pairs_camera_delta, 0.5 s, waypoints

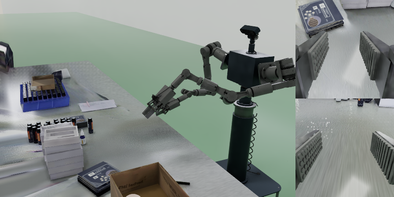R 54 105 2189, -84 42 -34, -48 -31 82, 56. L -7 89 1648, -69 72 -2, -35 -31 88, 37. Base. Camera 938, 0 -94 -34

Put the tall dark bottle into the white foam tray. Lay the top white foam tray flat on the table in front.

R: position x=+0 y=+0 z=+0 grip=+2 | L: position x=+0 y=+0 z=+0 rotation rx=+0.0 ry=-0.1 rz=+0.0 grip=+1 | base forward=+25 left=+2 turn_left=-0.2
